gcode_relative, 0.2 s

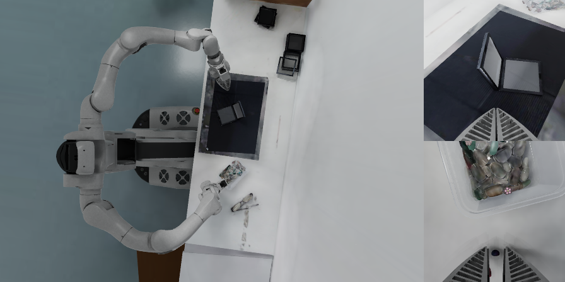R 497 -190 24, 1 -1 -100, 51 -86 1, 18. L 577 338 110, 29 -55 -79, -89 -46 -1, 0. Camera 495 112 2003, 0 -3 -100, 100 1 0

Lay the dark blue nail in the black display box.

T1 G91 G1 X-0.4 Y0.1 Z-1.0 A0.0 B0.0 C0.0 S20.0
